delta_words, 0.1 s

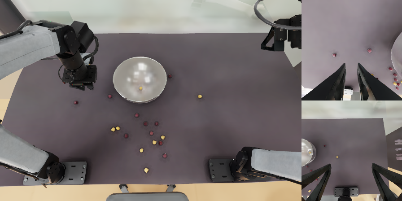R 349 306 318, -1 88 47, 100 0 2, 98. L -233 524 320, -4 100 1, 100 4 7, 29. Camera 617, 1 89 45, 100 -1 0

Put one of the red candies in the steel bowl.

R right 0 tipaway 0 L left 30 down 12 near 9 cw 2 tipright 2 open 1
